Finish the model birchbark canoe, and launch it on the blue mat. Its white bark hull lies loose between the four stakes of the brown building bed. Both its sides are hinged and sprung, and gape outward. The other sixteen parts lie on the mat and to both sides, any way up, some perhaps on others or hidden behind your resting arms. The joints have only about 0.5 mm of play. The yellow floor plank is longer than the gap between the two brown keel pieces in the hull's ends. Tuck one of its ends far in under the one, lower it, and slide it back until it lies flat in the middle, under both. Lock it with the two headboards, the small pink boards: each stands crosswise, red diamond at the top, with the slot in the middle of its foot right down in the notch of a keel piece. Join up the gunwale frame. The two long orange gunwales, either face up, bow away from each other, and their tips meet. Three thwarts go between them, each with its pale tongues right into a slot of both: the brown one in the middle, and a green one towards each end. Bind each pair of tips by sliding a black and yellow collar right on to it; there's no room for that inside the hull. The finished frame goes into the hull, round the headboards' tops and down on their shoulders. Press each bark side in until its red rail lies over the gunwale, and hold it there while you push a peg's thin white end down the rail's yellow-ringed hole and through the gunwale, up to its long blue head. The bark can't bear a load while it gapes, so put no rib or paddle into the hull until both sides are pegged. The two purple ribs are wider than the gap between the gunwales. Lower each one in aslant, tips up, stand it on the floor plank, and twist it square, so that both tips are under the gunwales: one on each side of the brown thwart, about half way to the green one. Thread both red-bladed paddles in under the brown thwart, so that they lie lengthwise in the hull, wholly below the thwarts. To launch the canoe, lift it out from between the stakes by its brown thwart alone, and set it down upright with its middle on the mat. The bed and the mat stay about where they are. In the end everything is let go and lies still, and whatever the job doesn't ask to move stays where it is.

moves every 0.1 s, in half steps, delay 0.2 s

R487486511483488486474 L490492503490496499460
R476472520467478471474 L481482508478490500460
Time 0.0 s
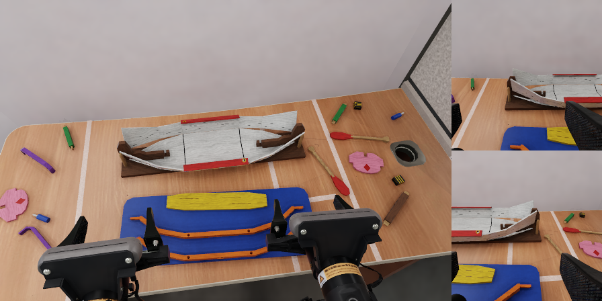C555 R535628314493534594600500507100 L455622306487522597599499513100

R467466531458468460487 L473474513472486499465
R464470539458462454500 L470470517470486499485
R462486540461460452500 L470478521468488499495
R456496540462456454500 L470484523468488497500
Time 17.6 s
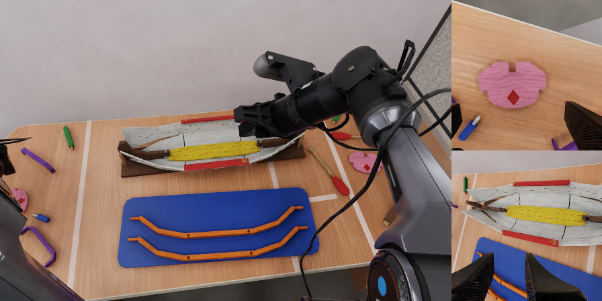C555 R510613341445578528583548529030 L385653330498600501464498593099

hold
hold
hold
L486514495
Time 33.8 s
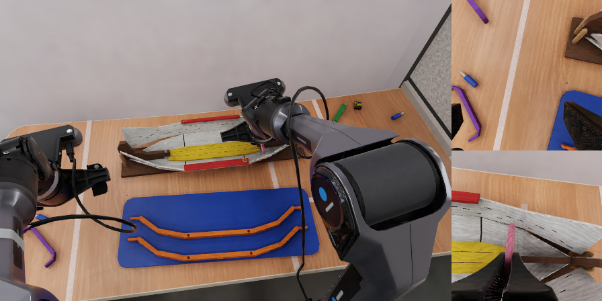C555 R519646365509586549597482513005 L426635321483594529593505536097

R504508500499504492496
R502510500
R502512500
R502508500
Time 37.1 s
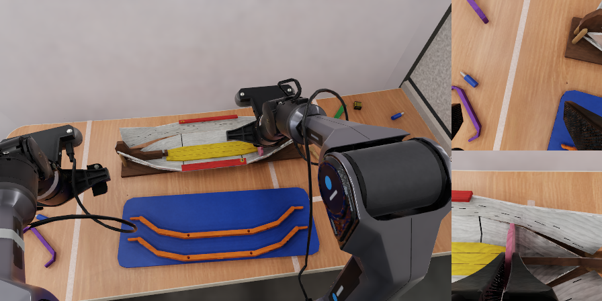C555 R519650365493588547599501512005 L426635321483594529593506536097

R506504503
R506504501
R504502500
R504502500
R504504500
R504504500500500500516
R504502500500500500516
R504502500500500500511
R500494502
R498494502
R498494502
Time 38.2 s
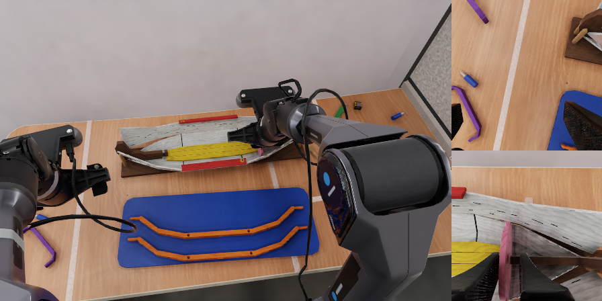C555 R520651365494588546599500512019 L426635321483594529593506536097

R498474500 L516486506506504497500
R498454498 L533472511511506493500
R502432498 L568452523525510488460
R508418497 L597436534538514486460
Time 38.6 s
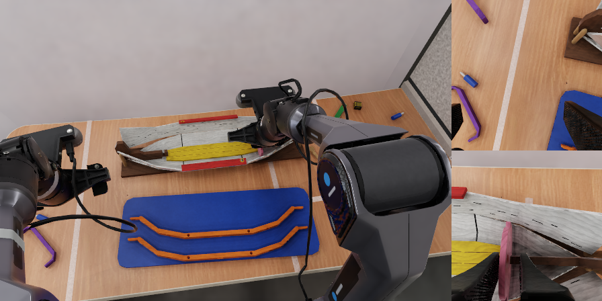C555 R520650365494588546599500513019 L427635321484594530594505535097

R525416490496504502540 L617430540544516482460
R542418486494508501540 L620432542546516481467
R573436475490512501540 L620432544548516479480
R598454468488514501540 L620432544551514477494
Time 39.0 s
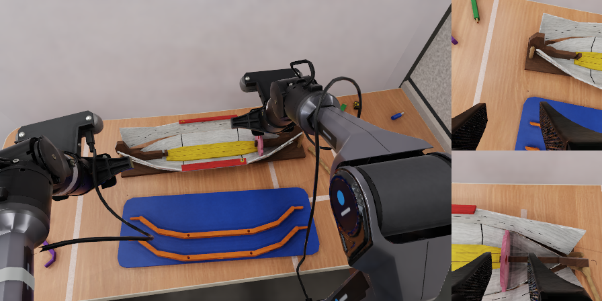C555 R523638365495588547599500512044 L442626326493588548596493526043

R618484462486516501532 L614434542548514479500
R629504461484516500515 L609436539546514479500
R629524461486516503500 L570454527532508485500
R627536460486516503500 L533472513517502492500
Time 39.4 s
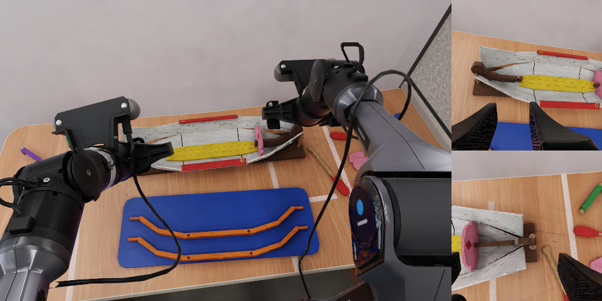C555 R540633362499591542600500503097 L462617333508573568597478512031

R620552462484516502500 L510486505509498495500
R618566462484516502500 L502490500504498496500
R614578463483514504500 L500490500
R612584465486514503500 L500490500
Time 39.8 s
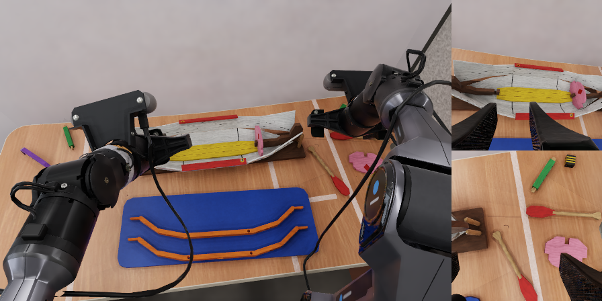C555 R563637356503593536600499493099 L468613336513566574596473508031

R587578477490512503500 L500492502
R562570484494508501500 L500494502
R531544493
R510522499
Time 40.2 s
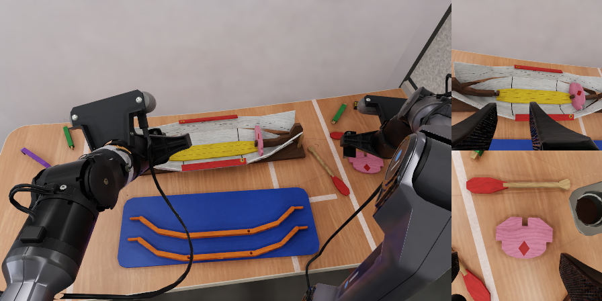C555 R581650351505596528599499485099 L468613336513566574596472508031

R498508500
R494504499
R494504499
R494504499
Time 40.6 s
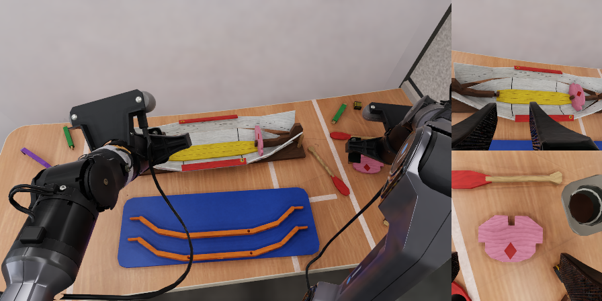C555 R584654350505596527599499484099 L468612336513565575596472508031

R494504499
R496504500
R498504500
R498502500
hold
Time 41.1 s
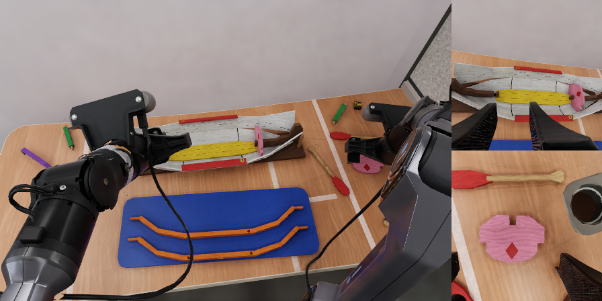C555 R584654350505596527599500484099 L468612336513565575596472508031

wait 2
R502514522
R504530545
R505536547
R506534537
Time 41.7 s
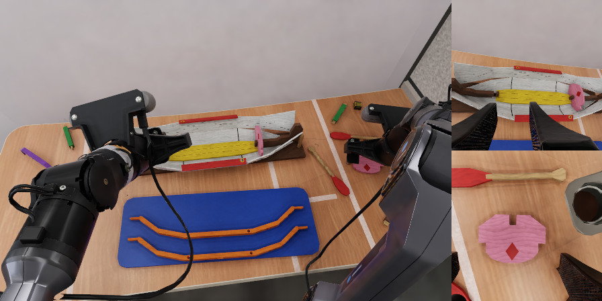C555 R583656351504596526599500484099 L468612336513565575596472508031

R506522523
R505512515
R505502513
R503500510
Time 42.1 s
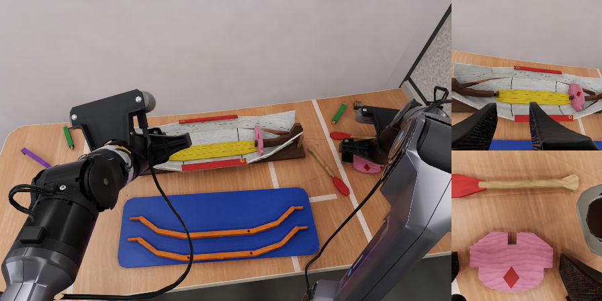C555 R584662355504597526599500484099 L468612336513565575596472508031

R501500508
R501500508
R501502508
R501500506
R502502504
hold
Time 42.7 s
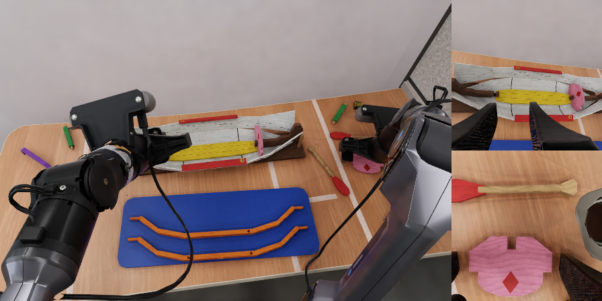C555 R584662356504596527599500484099 L468612336513565575596472508031

R502500502500500500467
R500500500500500500467
R500502498500500500481
R500502496500500500487
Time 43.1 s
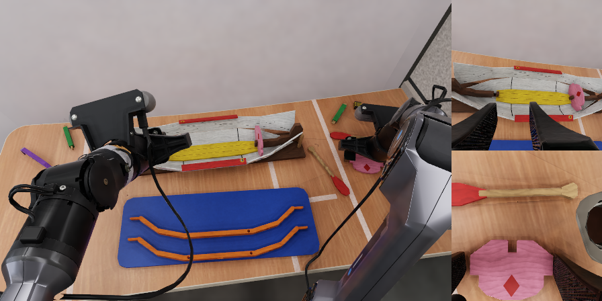C555 R584662357504596527599500484082 L468612336513565575596472508031

R500502496498500500487
R500502496498500502487
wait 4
R498480500
R496460504
R472426517501504508490
R452394533505510513490
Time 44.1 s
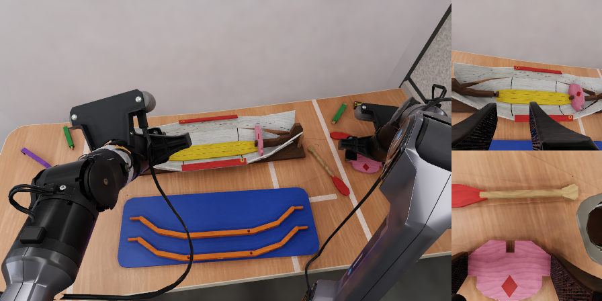C555 R584662357504596527599501484079 L468612336513565575596472508031

R416380538508520523490
R386382533509526533490
R361400520506532543490
R350412513503534549490
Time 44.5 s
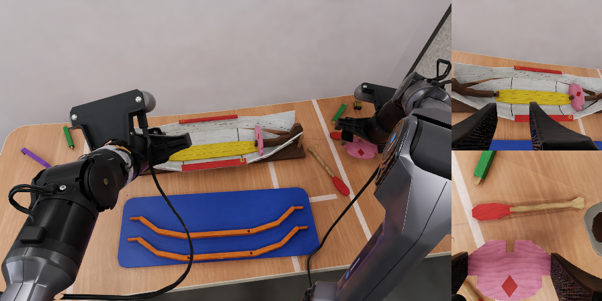C555 R576650361497597526597510476079 L468612336513565575596472508031

R349424505499534550490
R353430501497534550490
R368440497493530546490
R378450490492526541490
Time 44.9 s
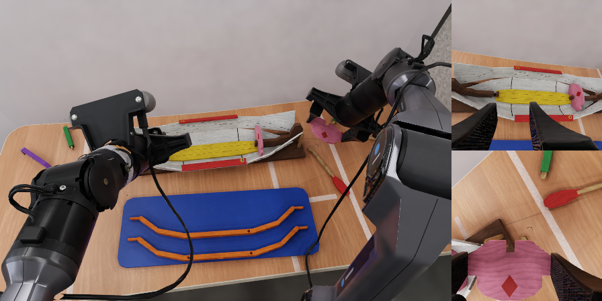C555 R553638364478594527585532458079 L468612336513565575596472508031

R375456485488522543490
R367458483485522547490
R352458477479524550490
R340456472474524554490
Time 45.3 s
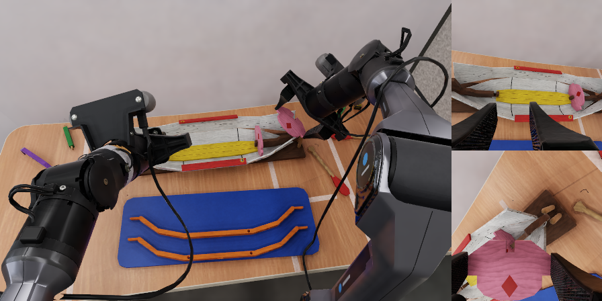C555 R533633364461588527567547443079 L468612336513565575596472508031

R334456467468522555490
R335458465464520557490
R337460458460518556490
R340464454456516554490
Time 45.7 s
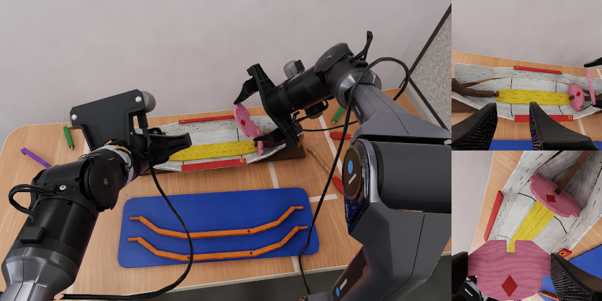C555 R508629360441578520544552427079 L468612336513565575596472508031

R345472440451510551490
R352476433449508547490
R396480437462504534490
R437482443478502522490
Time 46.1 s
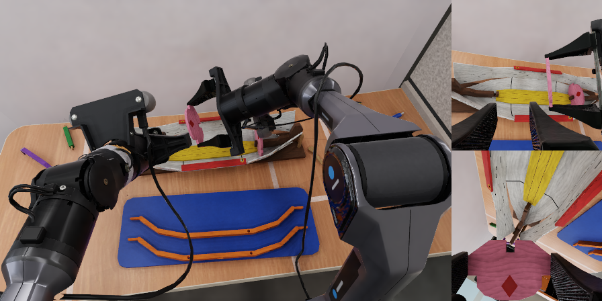C555 R482625353422562509523541412079 L468612336513565575596472508031

R471486465491500511490
R490486483497500506490
R495480493
R495480493
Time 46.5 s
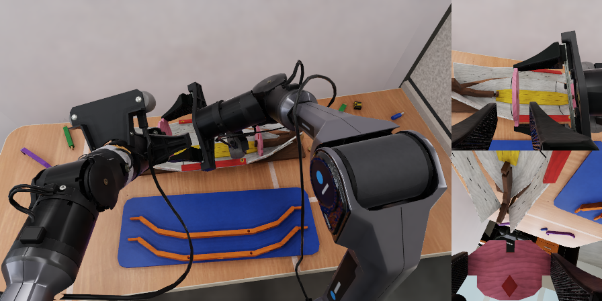C555 R471625345416554501518530406079 L468612336513565575596472508031

R495480493
R495480493
R497484494
R498490496
R498496496
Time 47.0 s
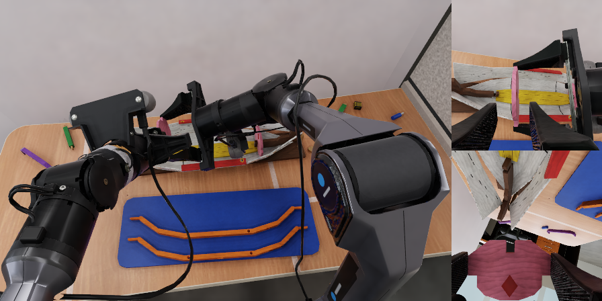C555 R471624345415553502517531406079 L468612336513565575596472508031

hold
hold
hold
hold
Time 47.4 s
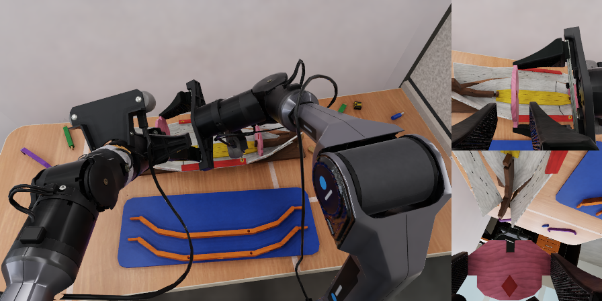C555 R471623345415553502517531406079 L468612336513565575596472508031

L502516516500500500492
L505530533500500498492
L506538539500500498495
L509540533
L506534519
L505526509
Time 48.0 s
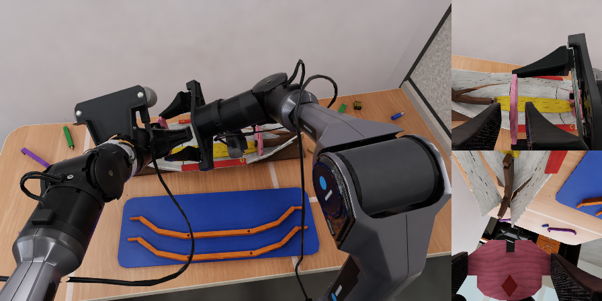C555 R471623344415553502517531406079 L468614341513563576595471508023

L506520501
L504518498
L504518496
L504518496
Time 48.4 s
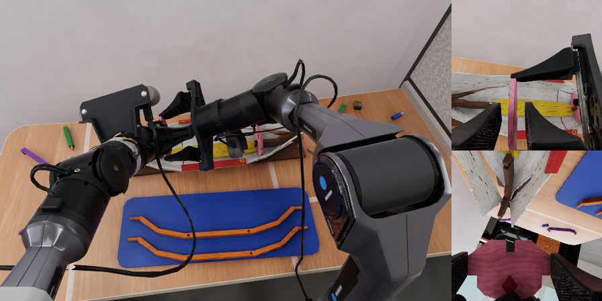C555 R471623344415553502517531406079 L469616343513563577595470508022

L504518496496500502478
L502516496496500502478
L500510498498500500492
L500508496
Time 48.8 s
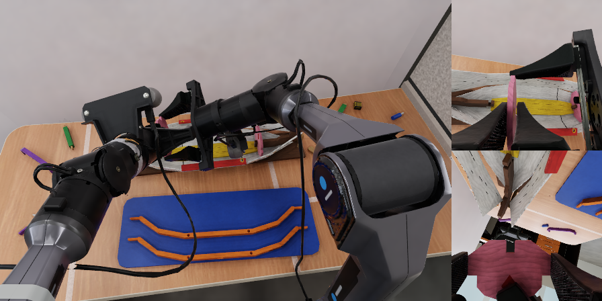C555 R471623344415553502517531406079 L469617343513564576595471508006

L500508496
L500506498
L500506498
L500506498
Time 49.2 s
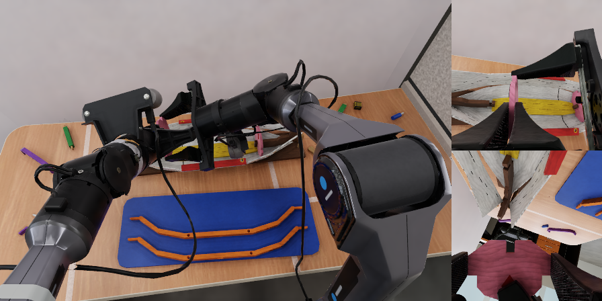C555 R471623344415553502517531406079 L469617343513563576595471508004

L500504498
L500504498
L500504498
L500504498
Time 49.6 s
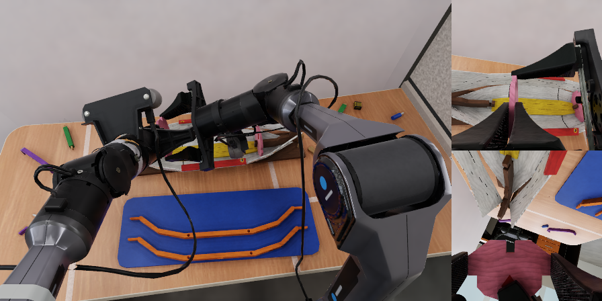C555 R471623344415553502517531406079 L469617343513563576595471508004

L500504498
L500504498
L502504498
L502504498
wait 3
R500498500500500500519
R500498502500500500519
R500498502500502500513
R505502507 L497482506506500503497
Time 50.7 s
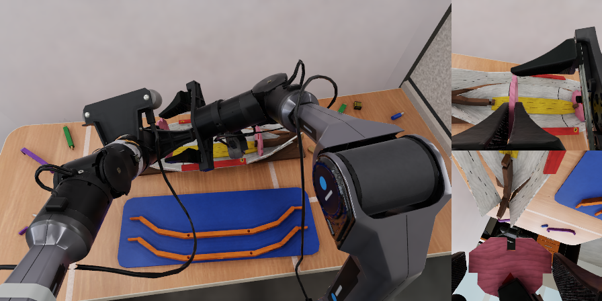C555 R470623344415553501517531406090 L469619343513565575595470509004

R507502507 L495480508508500505497
R507504507 L495480508508500503497
R505504507 L497482508508500503497
R516500506 L497482506506500501497
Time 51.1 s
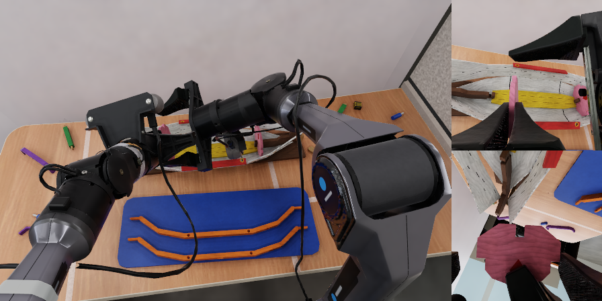C555 R470622343415552501518531406097 L470621342513567573595470510004

R524494502 L497484506
R524494500 L498488504
R531490495 L498496502
R539484492
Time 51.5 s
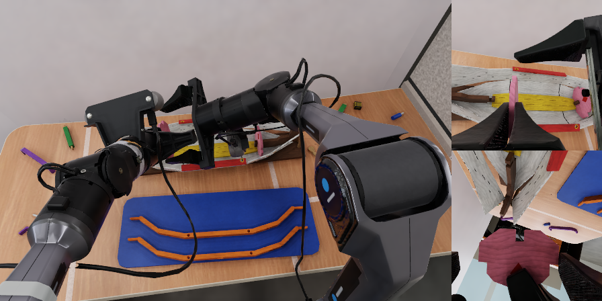C555 R472621345415552504515532406097 L470619343513565575595471508004

R531488491
R517494492
R505500492
R503500494
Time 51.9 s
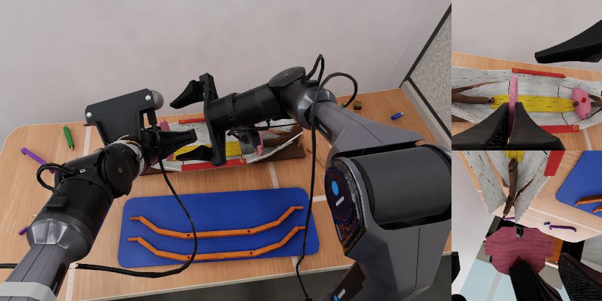C555 R477619345415552504515531406097 L470619343513565575595471508004

R501500494
R501500494
R500500496
hold
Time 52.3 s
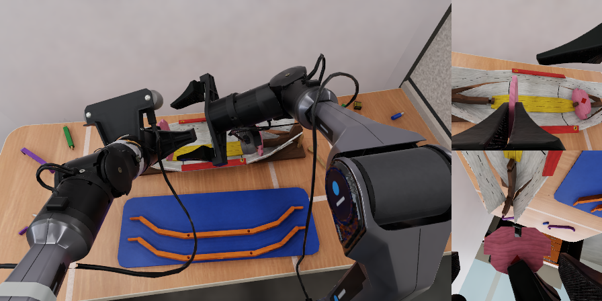C555 R477619345415552503515531406097 L469618343513565575595471508004

hold
hold
hold
R553512495522494478500
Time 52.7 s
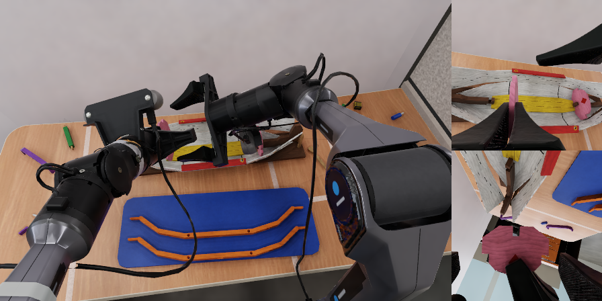C555 R477619344415552502517531406097 L469618343513565575595471508004

R604522488544490458500
R642532484558484442500 L490522519493500513497
R654540483559480434500 L480544538487500525497
R656540486555474431500 L468574561480498536497
R656540486551472429500 L461594572475498544497
